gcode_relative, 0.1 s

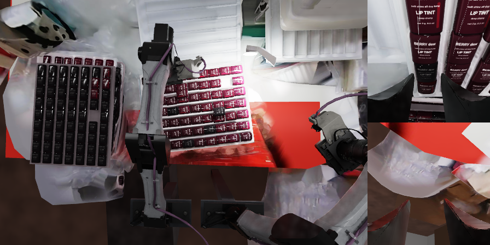R 217 -404 244, -1 1 -100, 61 -79 -2, 46. L 486 137 125, -1 0 -100, -99 -12 1, 35. Camera 295 -2 939, 4 6 -100, 0 -100 -6

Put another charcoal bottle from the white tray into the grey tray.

T1 G91 G1 X0.0 Y0.0 Z0.0 A0.0 B0.0 C0.0 S45.8
T2 G91 G1 X0.4 Y0.2 Z-5.2 A-0.1 B0.4 C0.4 S33.9
